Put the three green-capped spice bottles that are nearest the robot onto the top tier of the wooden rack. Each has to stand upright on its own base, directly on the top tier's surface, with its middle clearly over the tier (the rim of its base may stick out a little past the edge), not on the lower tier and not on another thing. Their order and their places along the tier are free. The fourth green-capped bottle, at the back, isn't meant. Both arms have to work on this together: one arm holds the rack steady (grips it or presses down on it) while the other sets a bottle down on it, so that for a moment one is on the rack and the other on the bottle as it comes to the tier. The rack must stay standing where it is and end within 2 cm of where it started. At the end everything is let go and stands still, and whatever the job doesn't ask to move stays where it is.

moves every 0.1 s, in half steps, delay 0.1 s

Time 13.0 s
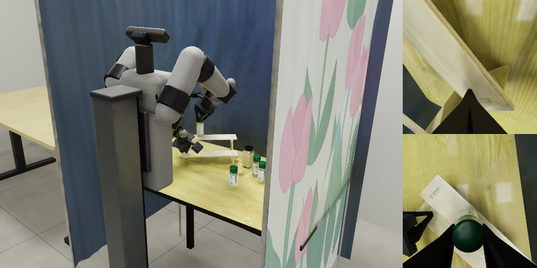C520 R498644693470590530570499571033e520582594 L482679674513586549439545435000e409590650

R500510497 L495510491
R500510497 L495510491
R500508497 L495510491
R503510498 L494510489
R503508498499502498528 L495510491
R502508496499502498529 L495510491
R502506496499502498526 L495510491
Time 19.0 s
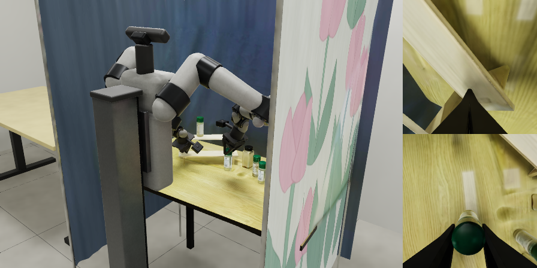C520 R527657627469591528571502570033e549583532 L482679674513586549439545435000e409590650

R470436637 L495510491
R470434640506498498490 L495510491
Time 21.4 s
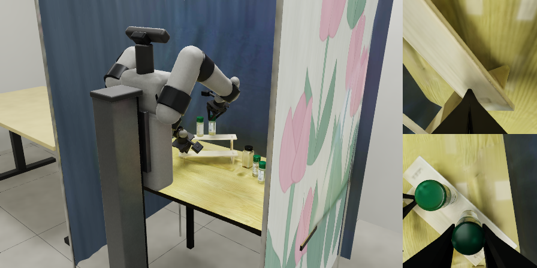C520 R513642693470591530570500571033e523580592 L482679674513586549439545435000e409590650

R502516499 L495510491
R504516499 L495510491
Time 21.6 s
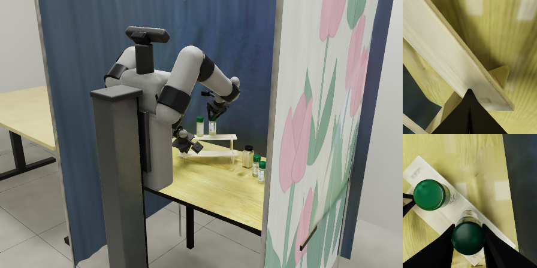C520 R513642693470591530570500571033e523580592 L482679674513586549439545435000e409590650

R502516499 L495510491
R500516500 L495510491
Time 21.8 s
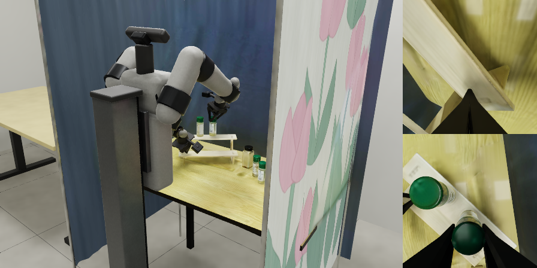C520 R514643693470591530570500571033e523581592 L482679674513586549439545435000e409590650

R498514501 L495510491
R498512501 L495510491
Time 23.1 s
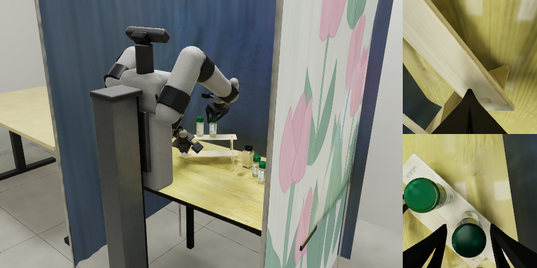C520 R513645693470591530570500571056e522581592 L482679674513586549439545435000e409590650

R514486482 L495510491
R526476465 L495510491
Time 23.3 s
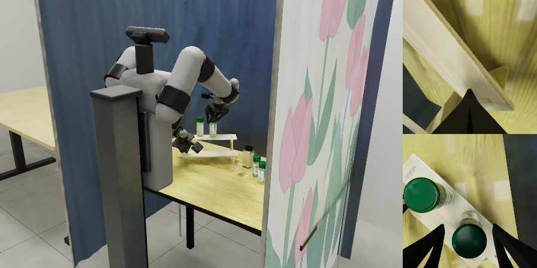C520 R513645693470590530570499571060e522582592 L482679674513586549439545435000e409590650

R554482433499506498500 L495510491
R574494410499512498500 L495510491
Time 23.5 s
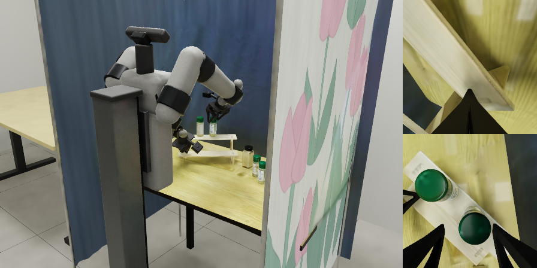C520 R515643689469590531570500571060e528582587 L482679674513586549439545435000e409590650

R589506393502532499500 L495510491
R592518383502550499500 L495510491
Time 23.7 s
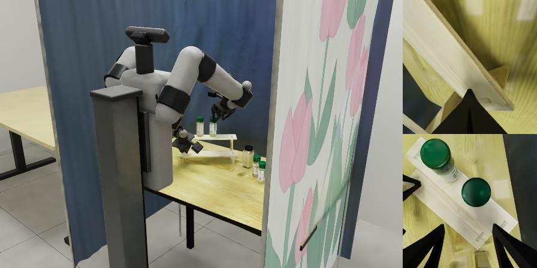C520 R523640680472590534574498567060e536584578 L482679674513586549439545435000e409590650

R580532385501558502500 L495510491
R573530395504560502500 L495510491
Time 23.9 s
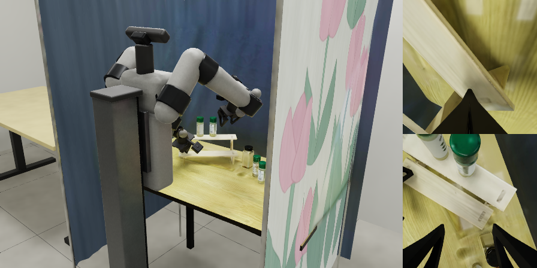C520 R532642669479589540586497551060e542589567 L482679674513586549439545435000e409590650

R564532400504558505505 L495510491
R554536403502556506505 L495510491
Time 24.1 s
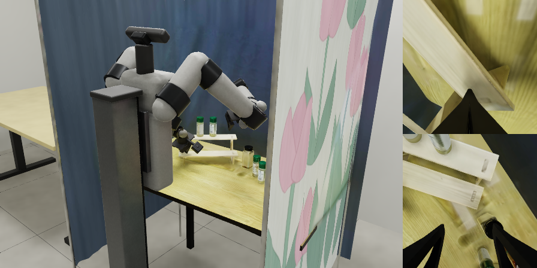C520 R541644660489588546595496531060e543598557 L482679674513586549439545435000e409590650

R552540404502558503505 L495510491
R548540405504558505500 L495510491
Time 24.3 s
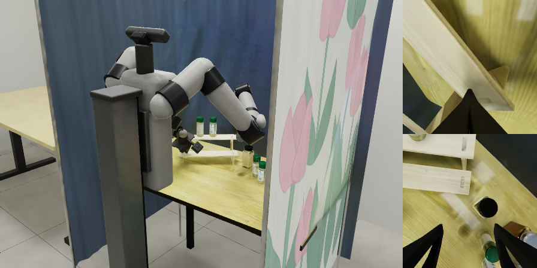C520 R548646651499587549599496510064e540609550 L482679674513586549439545435000e409590650

R547548400503556508500 L495510491
R545544402506554508500 L495510491
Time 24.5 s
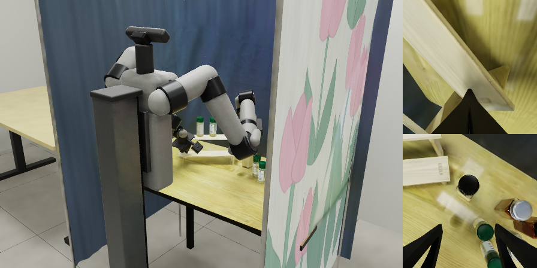C520 R554649643508587550600495493065e535618545 L482679674513586549439545435000e409590650

R546542409505546504500 L495510491
R542542417504536505500 L495510491
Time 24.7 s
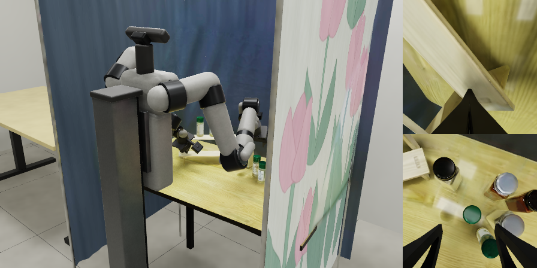C520 R561654631518585549595498469065e525629539 L482679674513586549439545435000e409590650

R527534444502518503500 L495510491
R522526463502506499500 L495510491
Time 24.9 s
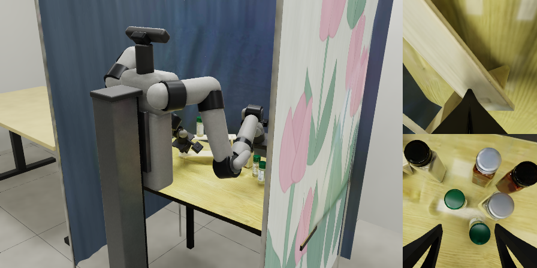C520 R565659623521586547591500459065e521632535 L482679674513586549439545435000e409590650

R506510488 L495510491
R503496498 L495510491
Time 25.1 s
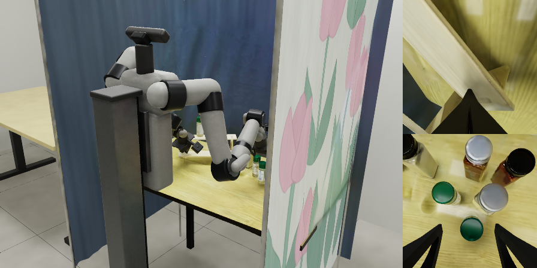C520 R566661620522585547590500457065e519633532 L482679674513586549439545435000e409590650

R500492503 L495510491
R498492504 L495510491
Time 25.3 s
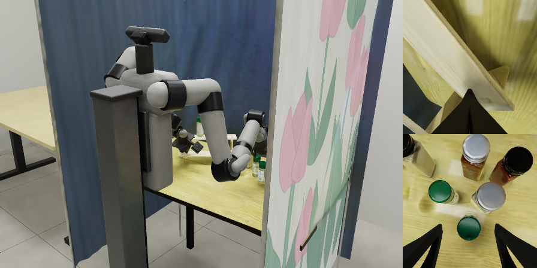C520 R567662620523585547590500457065e520633531 L482679674513586549439545435000e409590650

R500492503 L494510489
R500494503 L495510491
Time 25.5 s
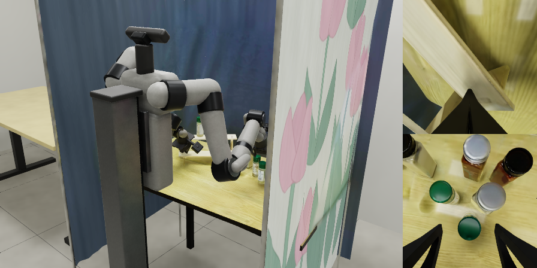C520 R567661620522585547590500457065e520633531 L482679674513586549439545435000e409590650

L495510491
L495510491
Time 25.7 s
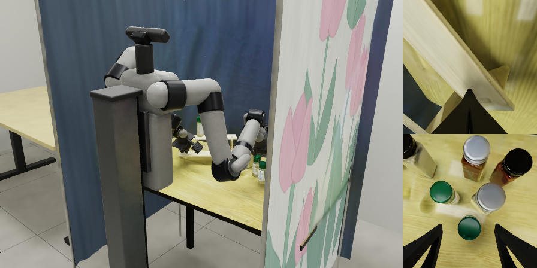C520 R567661620522585548591500458065e520633531 L482679674513586549439545435000e409590650

L495510491
R500514500 L495510491
R502530499 L495510491
R499550496 L495510491
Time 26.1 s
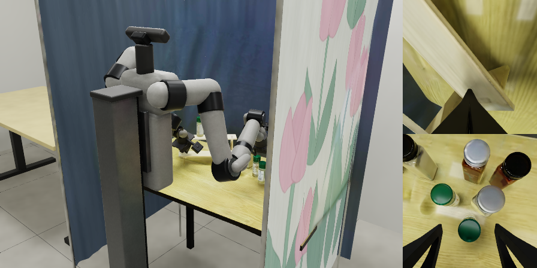C520 R567661621523584549591500458065e520633531 L482679674513586549439545435000e409590650

R497566492 L495510491
R491560495 L495510491
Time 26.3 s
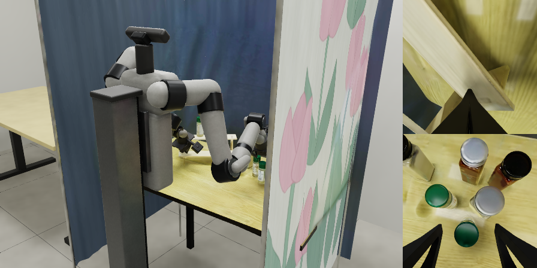C520 R568665621524583550590499457065e519633530 L482679674513586549439545435000e409590650

R494544495 L495510491
R495526496497500502460 L495510491
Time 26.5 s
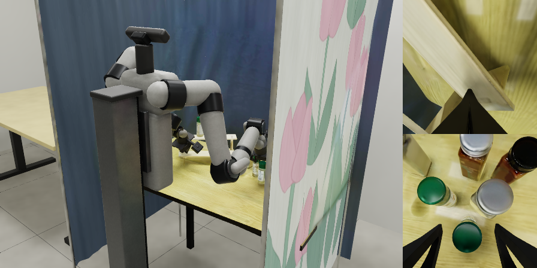C520 R568669620523584549590500457065e519633529 L482679674513586549439545435000e409590650

R495518496497500502460 L495510491
R495512496497500502460 L494510489
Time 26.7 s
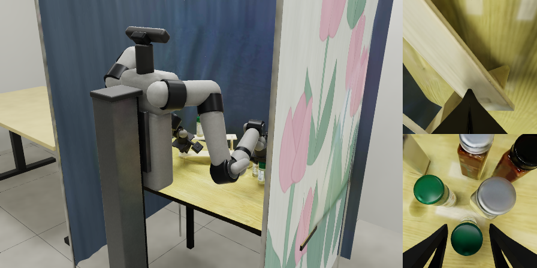C520 R568670620523584549590500457043e518633528 L482679674513586549439545435000e409590650

R495512496498500501468 L495510491
R495512496498500501468 L495510491
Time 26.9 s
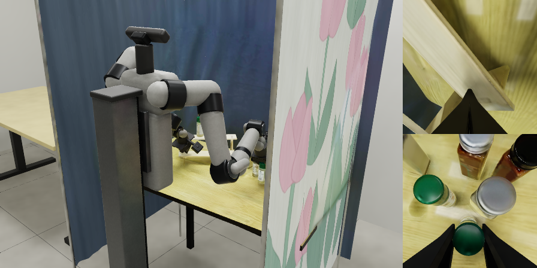C520 R568670620523584549590500457033e518633528 L482679674513586549439545435000e409590650

R495512496497500502468 L495510491
R495512496 L495510491
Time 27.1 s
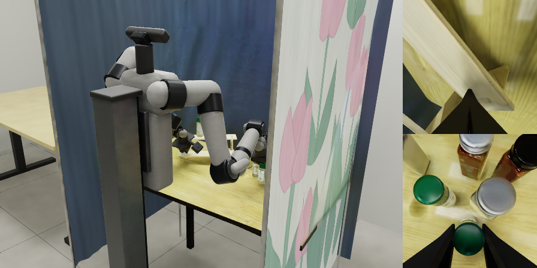C520 R568670620524584549590500457033e518633528 L482679674513586549439545435000e409590650

R496510498 L495510491
R498510497 L495510491
R498510497 L495510491
R492488493 L495510491
R488466491 L495510491
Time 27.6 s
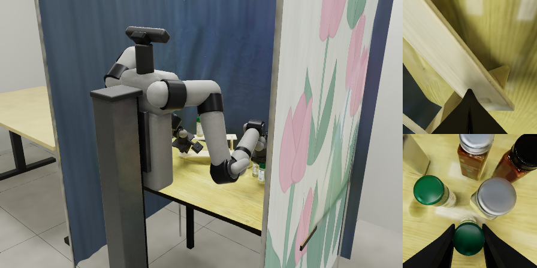C520 R568670620523584549590500457033e519633529 L482679674513586549439545435000e409590650

R483428488498494501490 L495510491
R486390495503488498490 L495510491
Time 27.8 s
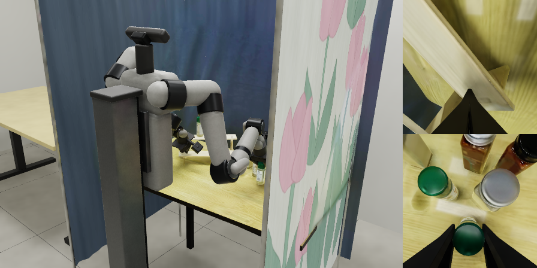C520 R565669618521586546591501458033e519633529 L482679674513586549439545435000e409590650

R479368512505472496490 L495510491
R474360525504460495490 L495510491
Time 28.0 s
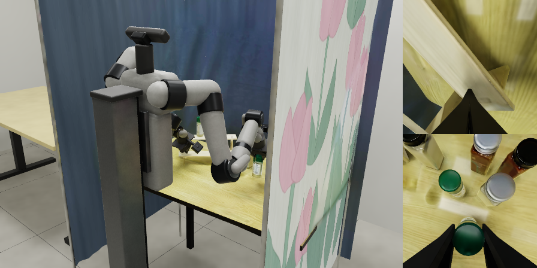C520 R561658618516586549593503464033e522631528 L482679674513586549439545435000e409590650

R474384551501452492490 L495510491
R469406580501448492490 L495510491
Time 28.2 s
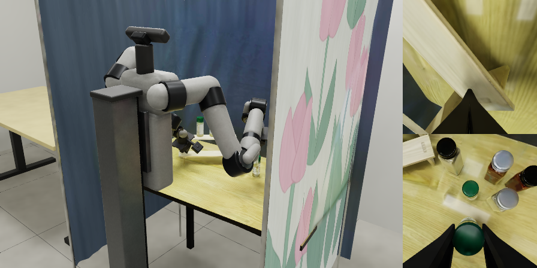C520 R558646621509585551598503479033e532622528 L482679674513586549439545435000e409590650

R459448603500444497490 L495510491
R470464615502444493490 L495510491
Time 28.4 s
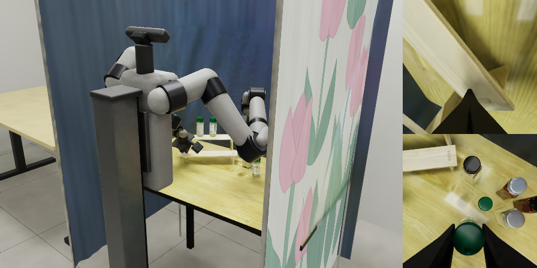C520 R551640630497585552600503500033e542609531 L482679674513586549439545435000e409590650

R475472618502442493490e542366584 L495510491
R473470625505442494490e516398602 L495510491
